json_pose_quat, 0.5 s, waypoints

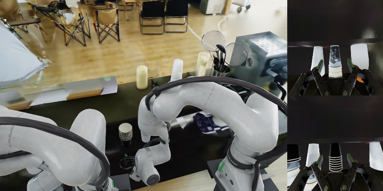R 378 107 62, 86 18 -47, -20 98 0, 90. L 326 548 75, 88 10 -47, -12 99 -1, 90. Camera -462 205 1209, 76 -15 -63, -18 -98 1
{"right": {"position": [0.378, 0.107, 0.062], "rotation": [0.510, -0.087, 0.854, 0.051], "gripper": 0.090}, "left": {"position": [0.326, 0.548, 0.075], "rotation": [0.516, -0.053, 0.855, 0.026], "gripper": 0.090}}

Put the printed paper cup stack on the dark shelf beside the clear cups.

{"right": {"rotation": [0.511, -0.088, 0.854, 0.050], "gripper": 0.091}, "left": {"position": [0.326, 0.547, 0.076], "rotation": [0.515, -0.051, 0.855, 0.026], "gripper": 0.091}}
